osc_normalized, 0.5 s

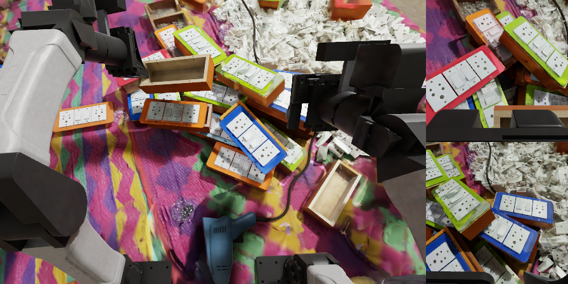R 332 -208 219, 72 0 -69, 1 -100 1, 72. L 487 172 172, 55 -33 -77, -17 -94 28, 6. Camera 114 7 613, 37 -2 -93, -3 -100 1

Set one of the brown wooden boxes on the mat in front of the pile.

[0.000, 0.000, 0.000, 0.000, 0.000, 0.000, -0.96, -0.778, 0.326, -0.070, 0.190, 0.069, 0.065, 1.00]
